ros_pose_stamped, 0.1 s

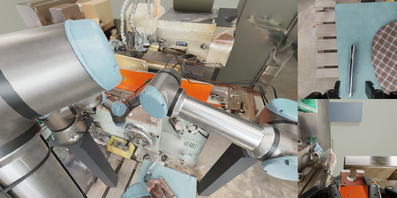R 289 468 340, 54 84 0, 0 0 100, 46. L -362 -20 154, 0 0 -100, 95 -33 0, 48. Camera -330 1 887, 70 8 -71, 8 -100 -4
right_pose: {position: {x: 0.2893, y: 0.4675, z: 0.3397}, orientation: {x: 0.197, y: 0.679, z: 0.679, w: 0.200}}
right_gripper: {position: 0.0457}
left_pose: {position: {x: -0.3623, y: -0.0201, z: 0.1539}, orientation: {x: 0.814, y: 0.581, z: 0.002, w: 0.001}}
left_gripper: {position: 0.0483}

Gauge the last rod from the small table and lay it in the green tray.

right_pose: {position: {x: 0.2893, y: 0.4676, z: 0.3398}, orientation: {x: 0.197, y: 0.679, z: 0.679, w: 0.200}}
right_gripper: {position: 0.0052}
left_pose: {position: {x: -0.3609, y: -0.0154, z: 0.1467}, orientation: {x: 0.819, y: 0.574, z: 0.002, w: 0.001}}
left_gripper: {position: 0.0322}
